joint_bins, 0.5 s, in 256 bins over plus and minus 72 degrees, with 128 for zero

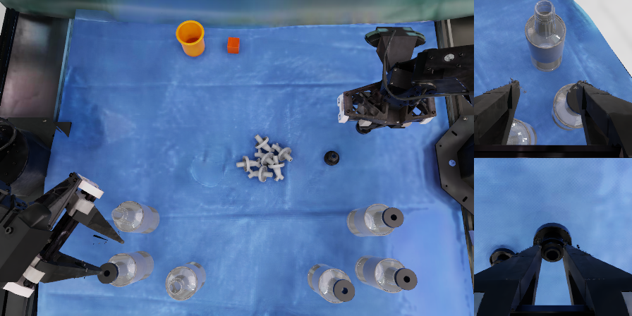R joints -19 -6 48 0 48 72, 78 -222 63, 2 4 -100, 0 -100 -4, 13. L joints -33 -38 55 1 26 -2, -162 207 200, -38 -62 -69, -85 52 0, 42. Camera -142 5 680, 24 4 -97, 1 -100 -4

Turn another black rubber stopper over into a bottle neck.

136 111 138 126 101 135 0 144 126 142 135 83 121 159
